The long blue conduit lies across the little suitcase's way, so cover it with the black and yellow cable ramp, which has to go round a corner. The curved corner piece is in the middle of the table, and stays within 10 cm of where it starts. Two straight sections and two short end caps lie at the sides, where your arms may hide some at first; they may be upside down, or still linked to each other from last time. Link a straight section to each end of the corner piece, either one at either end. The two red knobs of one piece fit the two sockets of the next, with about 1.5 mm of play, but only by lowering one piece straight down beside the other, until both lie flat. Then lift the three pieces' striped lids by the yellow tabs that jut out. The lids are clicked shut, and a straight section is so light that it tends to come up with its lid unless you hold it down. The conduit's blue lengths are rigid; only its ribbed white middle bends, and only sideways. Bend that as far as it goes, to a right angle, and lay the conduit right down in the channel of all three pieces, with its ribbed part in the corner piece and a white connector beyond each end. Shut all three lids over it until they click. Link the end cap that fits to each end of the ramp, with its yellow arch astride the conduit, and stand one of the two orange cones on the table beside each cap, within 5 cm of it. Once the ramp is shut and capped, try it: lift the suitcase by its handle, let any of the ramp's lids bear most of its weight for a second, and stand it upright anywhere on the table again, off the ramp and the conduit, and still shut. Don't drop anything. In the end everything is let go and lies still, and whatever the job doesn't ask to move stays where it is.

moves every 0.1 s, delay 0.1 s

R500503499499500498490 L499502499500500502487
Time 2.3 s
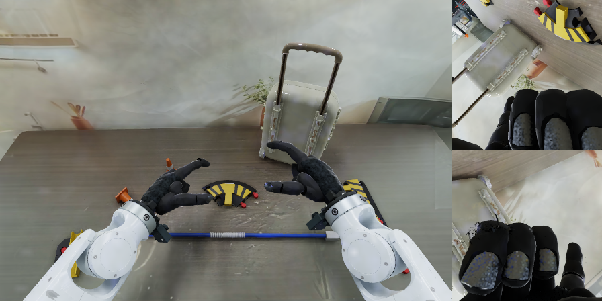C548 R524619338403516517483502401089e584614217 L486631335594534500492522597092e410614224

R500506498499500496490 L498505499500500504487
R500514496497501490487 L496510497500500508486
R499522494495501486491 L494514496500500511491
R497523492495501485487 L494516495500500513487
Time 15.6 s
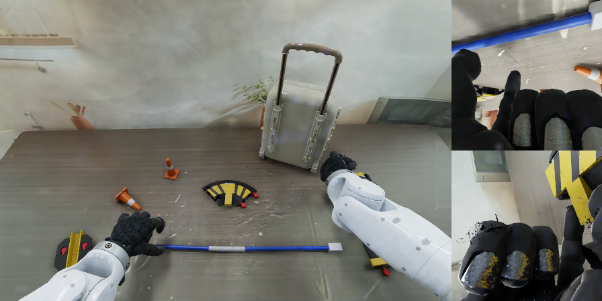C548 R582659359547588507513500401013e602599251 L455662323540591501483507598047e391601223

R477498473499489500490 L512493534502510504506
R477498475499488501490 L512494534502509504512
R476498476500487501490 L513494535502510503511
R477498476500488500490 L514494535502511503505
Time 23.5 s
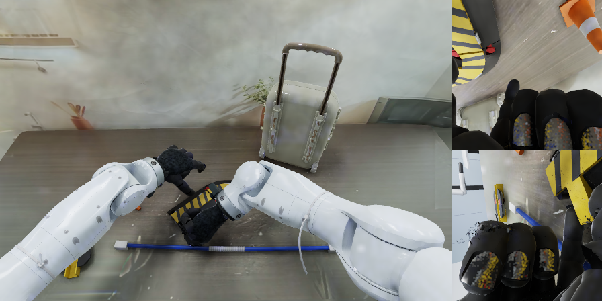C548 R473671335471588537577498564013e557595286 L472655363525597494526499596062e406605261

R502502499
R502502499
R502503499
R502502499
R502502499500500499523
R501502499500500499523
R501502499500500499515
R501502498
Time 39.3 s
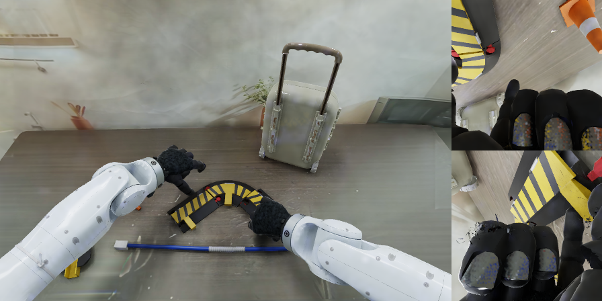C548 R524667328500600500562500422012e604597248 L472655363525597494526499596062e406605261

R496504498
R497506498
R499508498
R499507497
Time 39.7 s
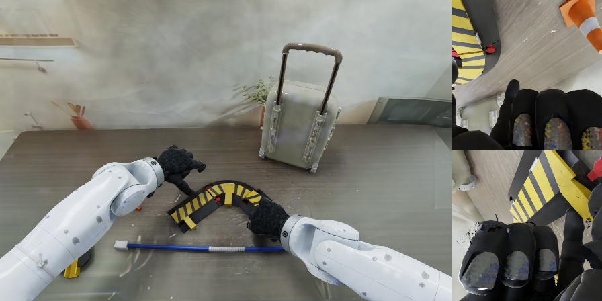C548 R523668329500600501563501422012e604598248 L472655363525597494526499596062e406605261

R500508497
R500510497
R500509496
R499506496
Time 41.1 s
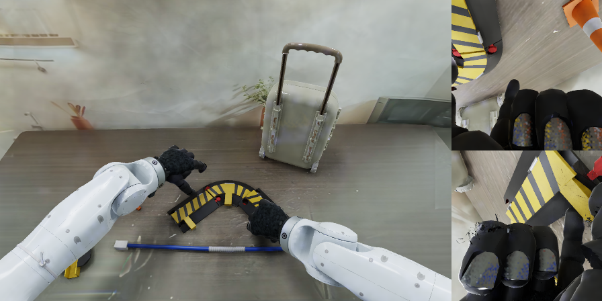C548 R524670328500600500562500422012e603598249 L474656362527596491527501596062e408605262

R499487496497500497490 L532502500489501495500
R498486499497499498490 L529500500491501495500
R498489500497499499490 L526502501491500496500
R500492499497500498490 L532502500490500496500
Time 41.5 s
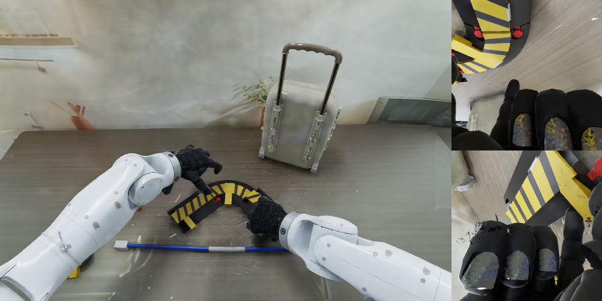C548 R524666328504600496562494422012e604597249 L486656362533592477528514595062e416606268

R499493499498500498490 L534501500490500495500
R499495499 L518501500494500497500
R499498499 L513502500495500499500
L517502500494499498500
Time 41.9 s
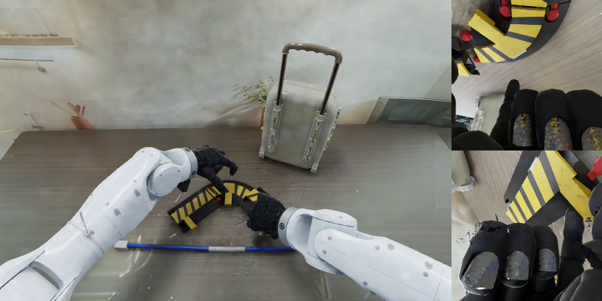C548 R524664327505600494562492422012e604597250 L496657361537587467529523593062e424606272

L521499500494499497500
L514501500495499498500
L510500501496500499500
L508500501497500499500
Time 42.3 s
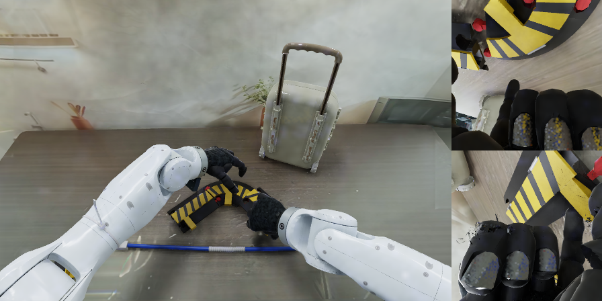C548 R524664327505600494562492422012e604597250 L503657361540583461529529591062e429605274

L505500501
L504501500498500499500
L506500500
L507499501498500499500
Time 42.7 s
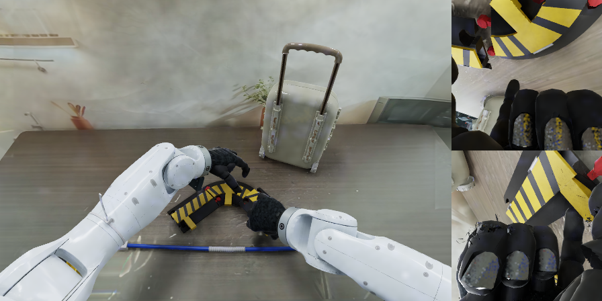C548 R524664327505600494562492422012e604597250 L506657361541581459530531590062e431605276

L507500501497499499500
L505500501
L502499500
hold
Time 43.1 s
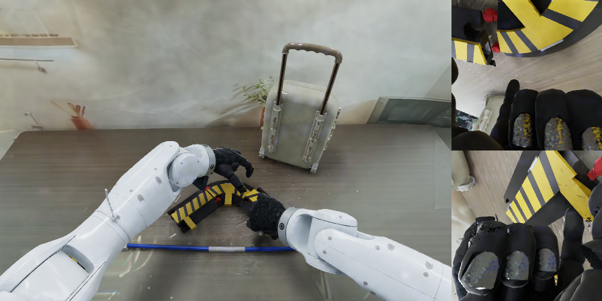C548 R524664327505600494562492422012e604597250 L508658361542580457529533590062e433605277

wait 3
R499503501
R498505503
R497507502
R498506500
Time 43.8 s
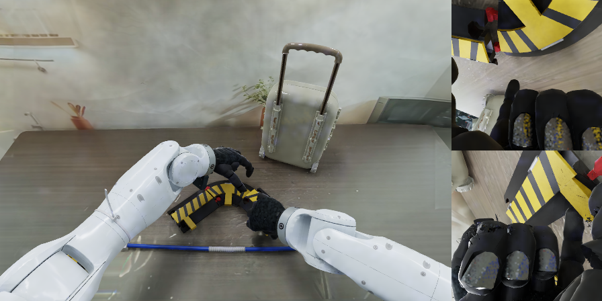C548 R523665328505600494562492422012e603598251 L508657361542580457529533590062e433605277

R499506500
R499505500
R498504500
R497504501
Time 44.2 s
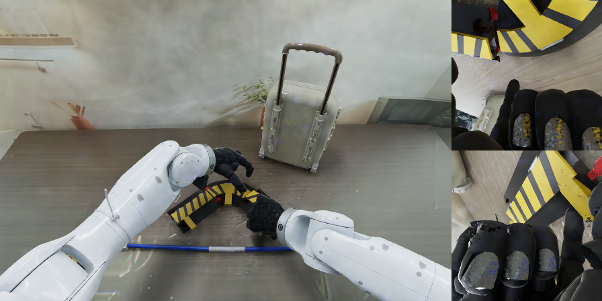C548 R523667328506600494562492422012e602598251 L508657361542580457529533590062e433605277

R497504500
R497503500
R497505500
R498508500
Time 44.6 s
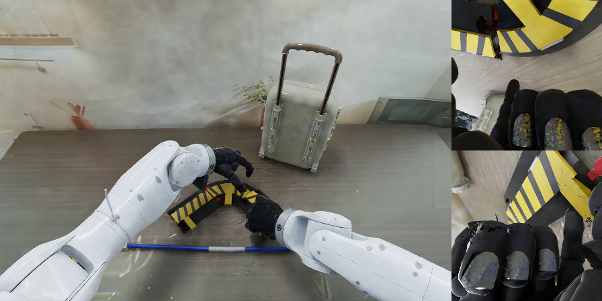C548 R523668329505600494562492422012e602599251 L508657361542580457529533590062e433605277

R500507499
R501507499
R500508499
R500507499
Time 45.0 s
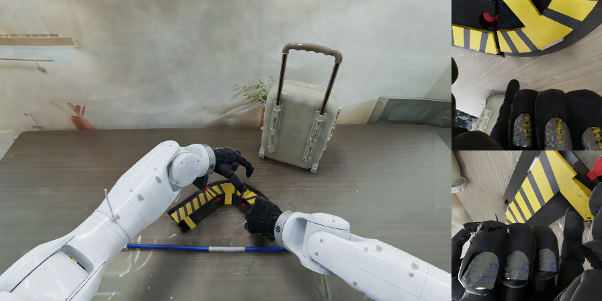C548 R523670329505600494562492422012e601599251 L508657361542580457529533590062e433605277

R500504499
R500502499
R500502499
R500502499
R500502499
R500502499
R500502499
R500502499
R500502499 L500498498501503500500
R500502499 L499496496502505501500
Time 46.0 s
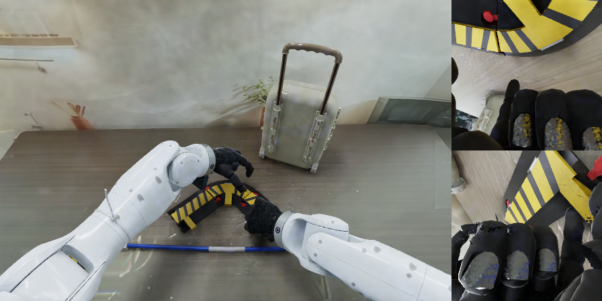C548 R522670329505600494562492422012e601600251 L508657361542580457531532590063e432604277

R500502499 L497494492505509503500
R500502499 L496492488508513503500
R500502499 L495495486509515504500
R500502499 L495499485509515504500
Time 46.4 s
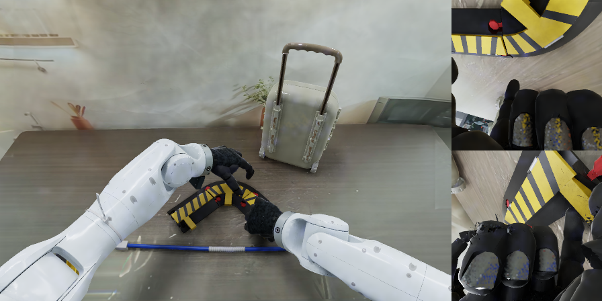C548 R522670329505600494562492422012e601600251 L506655357531586459544526586063e428604276

R500502499 L496501485508516504500
R500502499 L495504485508516504500
R500502499 L495506486509515504500
R500502499 L495508486509515504500
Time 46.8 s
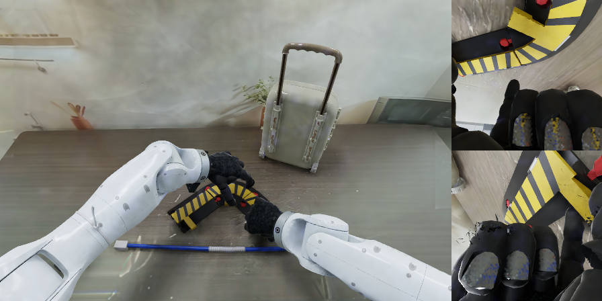C548 R522671329505600494562492422012e601600251 L503656351517592465561518577063e423603275

R500502499 L496513486508515504500
R500502499 L495516487507513503500
R500502499 L497511492504508502500
R500502499 L498511496501504501500
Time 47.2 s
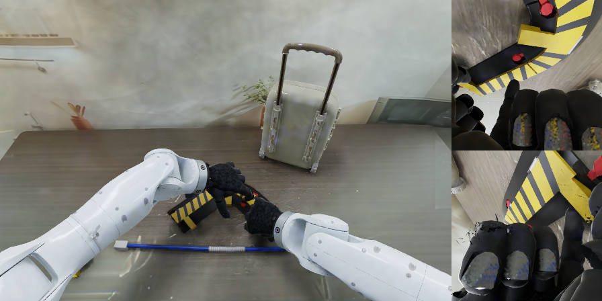C548 R522671329505600494562492422012e601600251 L502661346508596471573514567063e420603274

R500502499 L500512498501503501500
R500502499 L499512498
R500502498 L500510498501502500500
R500502498 L501506499
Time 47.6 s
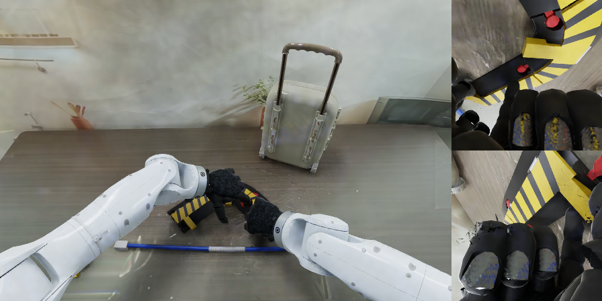C548 R522671329505600494562492422012e601600251 L501666345506596473575514565063e420603274

R500502499 L501506499
R501502499 L502506500
R500502498 L501508500
R500502498 L501506500
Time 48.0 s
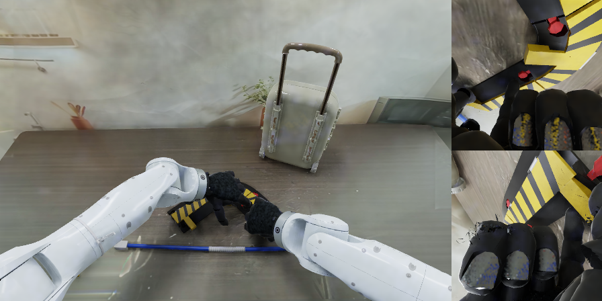C548 R522671329505600494562492422012e601600251 L501668345506596473575514565063e421603275

R501502499 L500504500
R501502499 L501503500e499496504
R500502498 L501502500e499496504
R500502498
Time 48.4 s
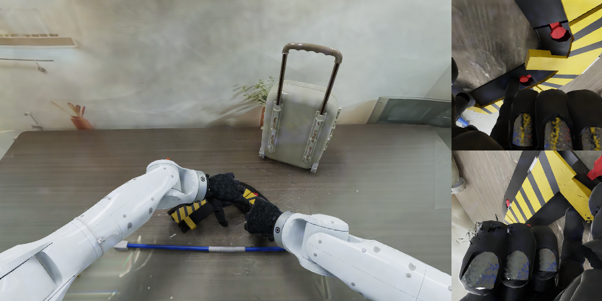C548 R522671329505600494562492422012e601600251 L501669345506596473575514565063e421603275

R500502498
R500502498
R500502498
R500502498
R500502498
R500502498
R500501498
R500500498498499501491
R500496499494499506491
R500493499491500510491
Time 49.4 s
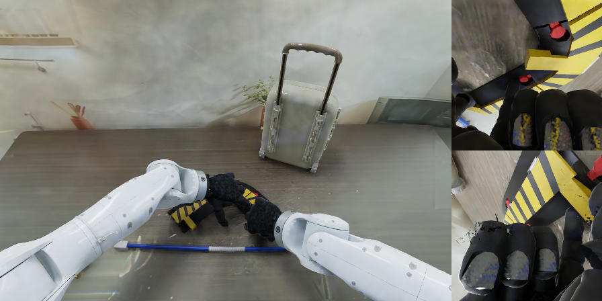C548 R522670329501600491563492423012e601599251 L501669345506596473575514565063e421602275

R501491499490500511491
R501490500490499511491
R503488501490499511491
R503486502491500511491
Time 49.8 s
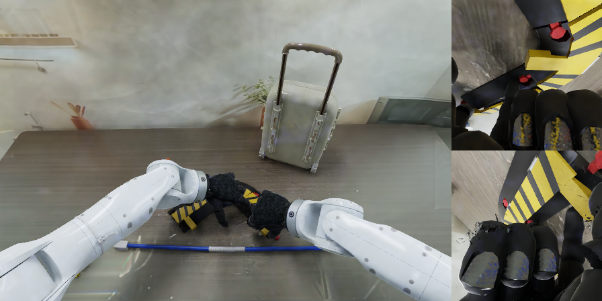C548 R523666329484596476564491424012e603597252 L501669345506596473575513564063e421602275

R505485504493500508491
R506484506494499507491 L499502501
R507485507496500505514 L499502501
R508487508497500504507 L498503501
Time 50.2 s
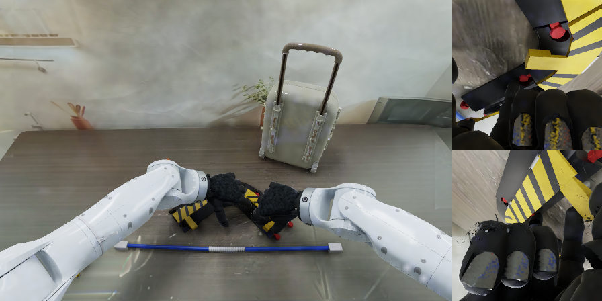C548 R524661329474590466565491425012e604595253 L502669345507596473575513564063e421602275

R504493505501500501513 L498503501
R500498503504501498511
R492505494508501494506
R489510489513500490500
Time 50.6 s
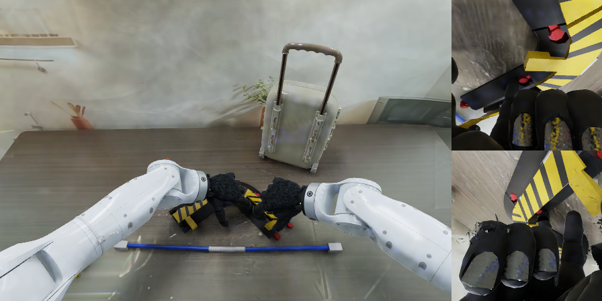C548 R525660331477593473564493423025e605595252 L502669345507596473575513565063e421602276

R485512484514499490500 L499502500
R485511484513500490500 L499502500
R486509486510500493487
R487506489507500496487
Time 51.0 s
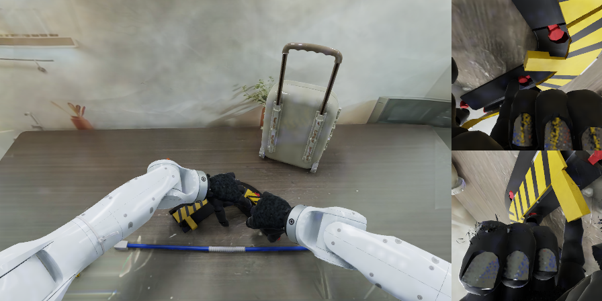C548 R521665326492599491563498422021e604597249 L502669345507596473575513565063e421602276

R495502496503500498487
R497498498501499500493
R505490506
R511483510
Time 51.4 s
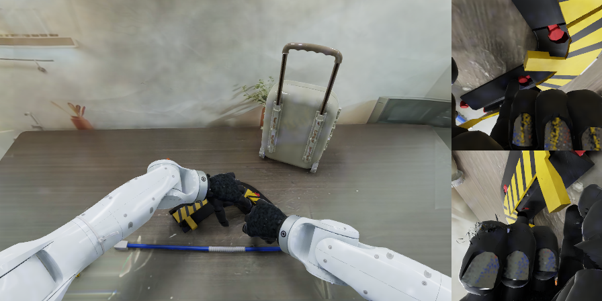C548 R520666325494600493563499422004e604597248 L502669345507596473575513565063e421602276

R514478515
R513478516
R514481518
R515483518
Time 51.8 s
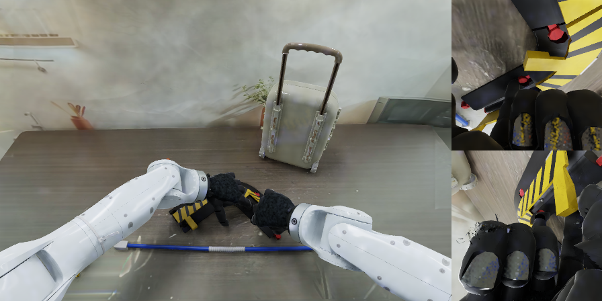C548 R526659329494600493564499423004e607594248 L502669345507596473575513565063e421602276

R511488514 L499501499
R510492512
R509494511
R511494512
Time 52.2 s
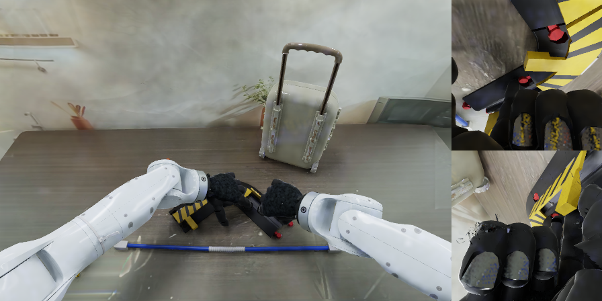C548 R530656334494600494563499423004e609592249 L502669345506596473575513565063e421602276

R509495510
R505496506
R504497505
R505498506
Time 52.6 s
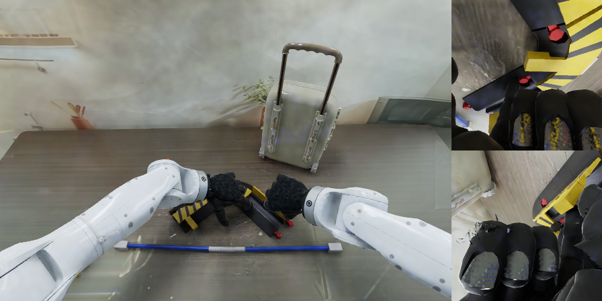C548 R532656336494600494563499423004e609591250 L502669345506596473575513565063e421602276

R507497507
R507497507
R506497507
R503497505 Le498497503
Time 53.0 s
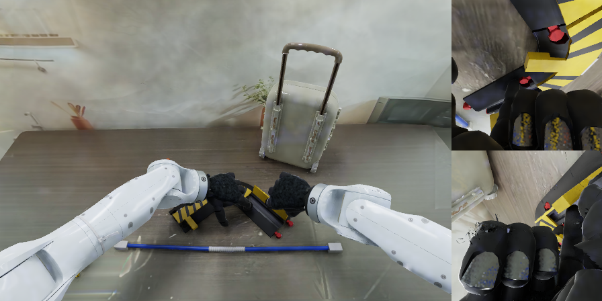C548 R535656338494600494563499422004e609590250 L501670345506596473575514565063e421602276

R501497503 Le498497503
R500497502
R500497502
R500497502
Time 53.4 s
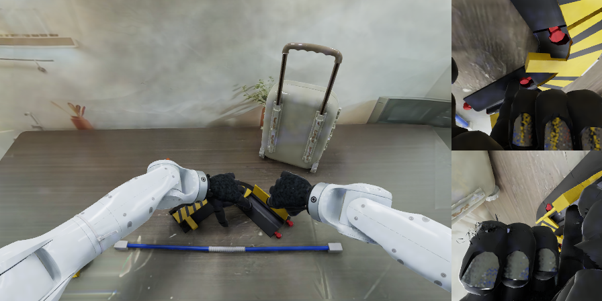C548 R535656338494600494563499422004e609590250 L501670345506596473575514565063e420601276

R500498502
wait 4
R499493500 L499496499
R499486499 L498492498
R494476505499500500518 L499479498501500500500
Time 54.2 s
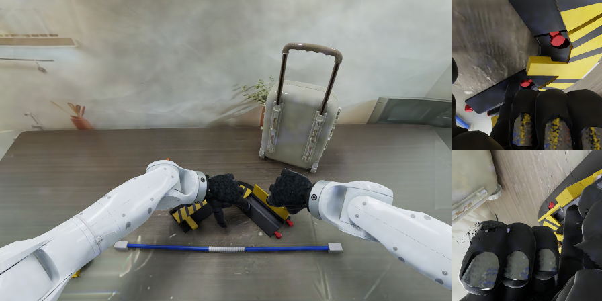C548 R535652338493600494563500422004e609590252 L500670344504596472575515565063e418601276

R489470511498500500518 L499467499
R482474521499500501526 L495473499506501500486
R479484526498500501519 L490484497510502502486
R480490526497500501508 L489490494510501502495
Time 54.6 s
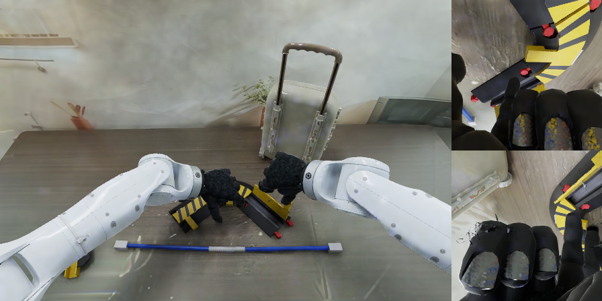C548 R528643345493599491563498422035e605591258 L495662343500598479575514565050e412600273

R478497523496500500519 L487492493511501503489
R473504520495500500519 L485496492512502504489
R471506516495500500509 L486497492511502503500
R473513508495500500513 L486497491511502503496
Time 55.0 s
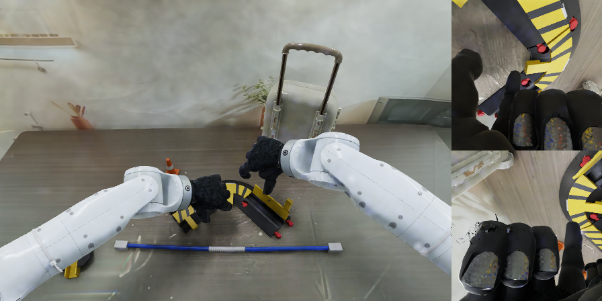C548 R518642354492599485563494422053e595595268 L487662340493600494575509566038e403599266

R473521501494500500512 L484497492512502503500
R474524497494500500505 L485498492511502503500
R477525492496500500500 L487500492510502503500
R480528487496500500500 L489501493509502503500
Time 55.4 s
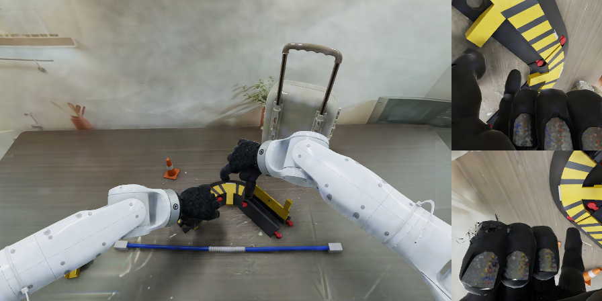C548 R507649354491597479563490423065e586598272 L479663337486598511576504565034e396597261

R482529483496500500500 L491501494508502502500
R489520489 L496499497505501500500
R493518491498500500500 L500503498
R495518493 L502506500502501499500
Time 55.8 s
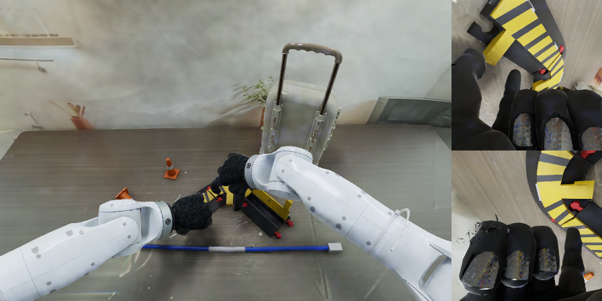C548 R502657351490597476563487423065e582601272 L476664335483597518577501564034e393595257

R495519491 L502508501
R496516493498499500500 L503506501
R496513494 L503503502
R498511496 L503502502
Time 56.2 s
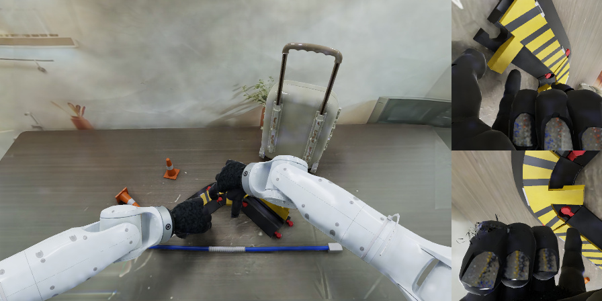C548 R500663349490596474563486424065e580602271 L475668334483597519577501564034e393596257

R499511496 L504502502
R499511497 L504503502
R499511497 L504502502
R499508497 L504500502
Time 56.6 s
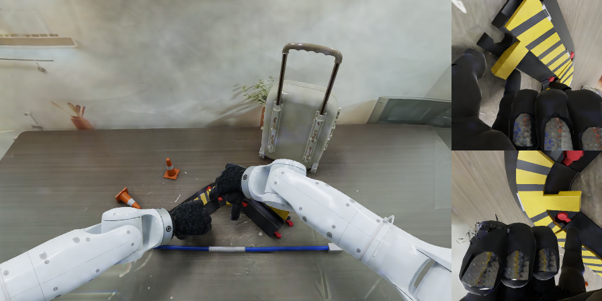C548 R500666349490596474563486424065e580603271 L475671335483597519577501564034e394597257

R500506497 L504498502
R499506497 L504498502
R499505497 L504497502501500499467
R499504497 L504496502501500499467
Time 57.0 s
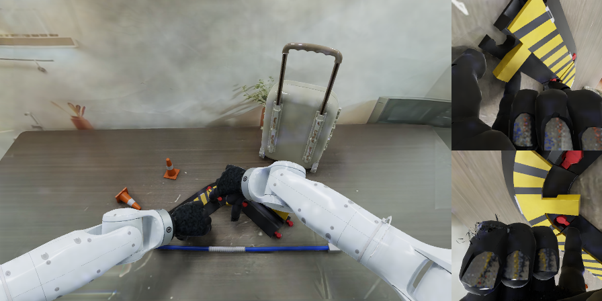C548 R500667348490596474563486424065e579603271 L475671335483597519577501564013e394597257

R499503498 L504497501501501499490
R499503497 L504496501501501499490
R499502497 L503496502501500499490
R499502497 L503497502
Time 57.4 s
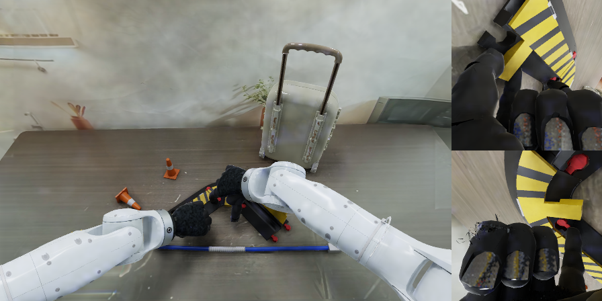C548 R500667348490596474563486424065e579603271 L475671334483597519577501564013e394597257

R499502498 L502497501
L502498501
L501498501
hold
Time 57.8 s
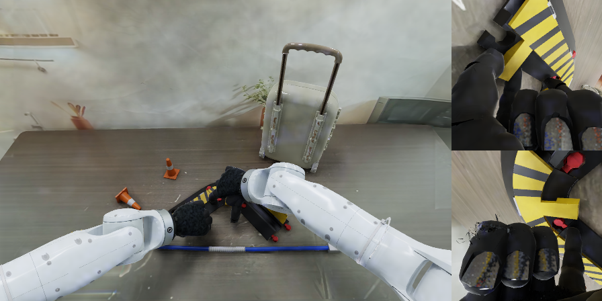C548 R500668348490596474563486424065e579603271 L476671335483597520577500564013e394597257

hold
R500502500 L501499500499500499490
R500503500 L500498500498500498490
R500503500 L500495501493500494490
R500502500 L500492501489500491490
L499490502488500490490
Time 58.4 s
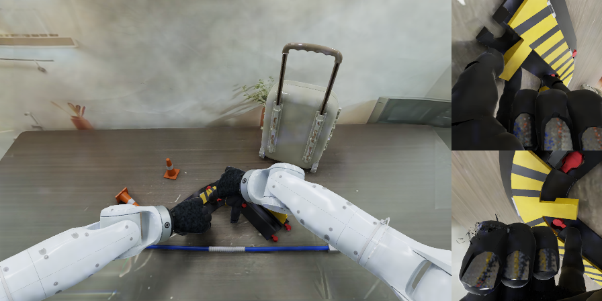C548 R500668348490596474563486424065e579603271 L476669335491599510577500564013e394596258

L498488502488500490490
L497487504489500490490
L496486505489500491490
L494485507491500493490
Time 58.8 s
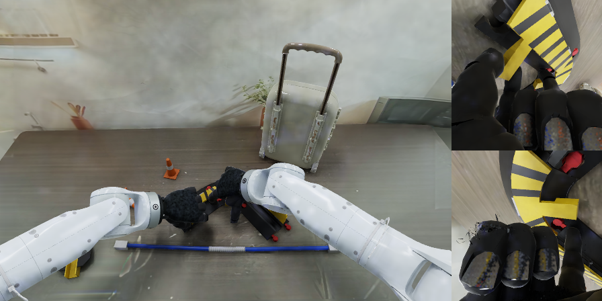C548 R500668348490596474563486424065e579603271 L475664335506600493577500564013e394595260

R501502499 L493485508493500494490
R501502499 L493489507495500496515
R502502499 L494492506497500498515
R502502499 L498500500500499500514
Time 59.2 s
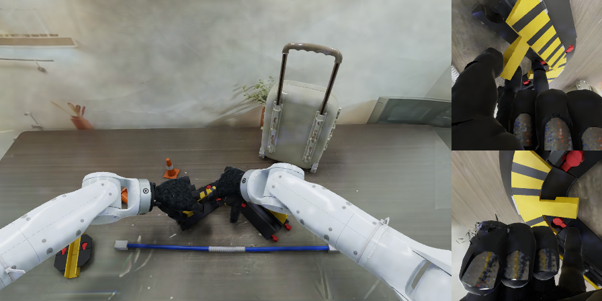C548 R500668348490596474563486424065e579603271 L474658338512598486577500564021e394594261

L502508494502500502506
L506515485502501504500
L508518483502500504500
L509518482502500504494
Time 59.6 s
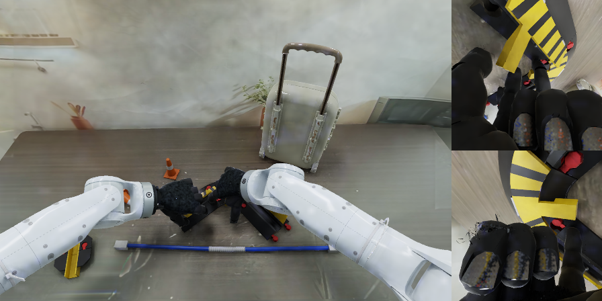C548 R500668348490596474563486424065e579603271 L477662335509599491577499564026e394595260

L509517482503501504494
L505511488501501502484
L501506493499500501486
L494498502
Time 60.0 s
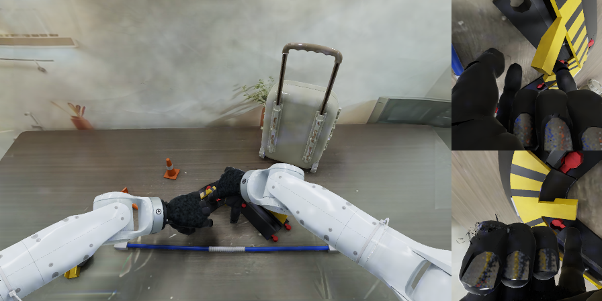C548 R500668348490596474563486424065e579603271 L479665331506600494577499564004e394596259

L491493506499500501505
L486487512
L485483515
L483485516
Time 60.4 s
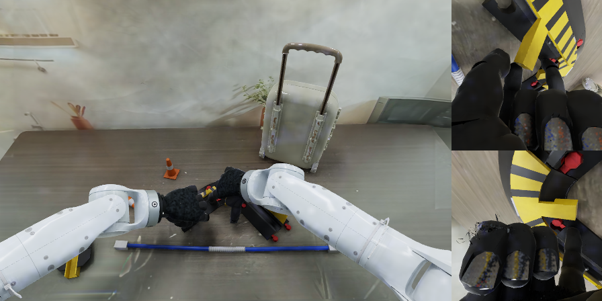C548 R500668348490596474563486424065e579603271 L476660335506600493577500563004e393594260

L483488517
L487494511
L488497510
L488498509
